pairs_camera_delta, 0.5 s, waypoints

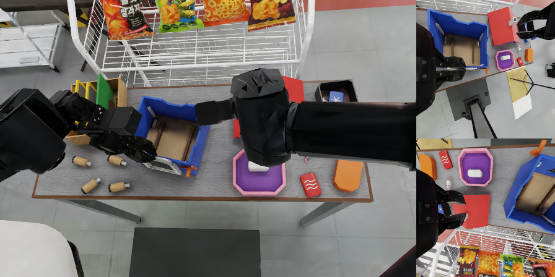R 134 -72 770, 17 -4 98, -16 -99 -1, 27. L -143 46 758, 52 41 75, -25 91 -33, 5. Camera 839, -12 -37 -92

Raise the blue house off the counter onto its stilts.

R: position x=-88 y=+25 z=-14 rotation rx=-5.5 ry=+3.6 rz=-33.4 grip=-1 | L: position x=+0 y=+0 z=+0 grip=-5
